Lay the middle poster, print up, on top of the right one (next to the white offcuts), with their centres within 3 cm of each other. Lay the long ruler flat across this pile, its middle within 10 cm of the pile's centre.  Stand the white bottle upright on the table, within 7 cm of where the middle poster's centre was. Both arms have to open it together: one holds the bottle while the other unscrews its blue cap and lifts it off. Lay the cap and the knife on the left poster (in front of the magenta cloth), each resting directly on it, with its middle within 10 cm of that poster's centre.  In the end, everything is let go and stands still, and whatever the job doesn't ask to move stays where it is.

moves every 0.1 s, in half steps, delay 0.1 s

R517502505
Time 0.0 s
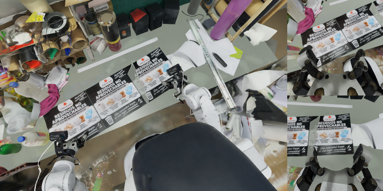C575 R540714340459559570586499551120e603706233 L414707258489560580599502512121e467694150

R536504508
R567510517
R587514520
R608516527
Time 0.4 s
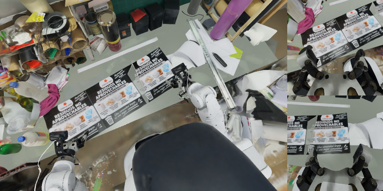C575 R550715343458558569585500552120e608704232 L414707258489560580599502512121e467694150

R620516530
R626518530
R626518530
R624518529
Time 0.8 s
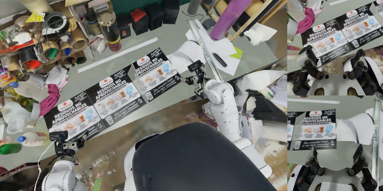C575 R574718349458559569585499552120e616700231 L414707258489560580599502512121e467694150

R626516530
R627516528
R624516529
R623516531
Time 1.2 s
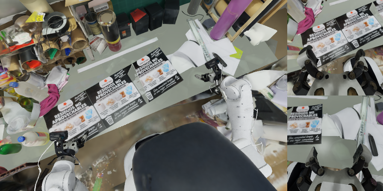C575 R598721355458559569585499552120e623696234 L414707258489560580599502512121e467694150

R623516531
R621518537494504498483
R618522540491506496483
R612522544490506494467
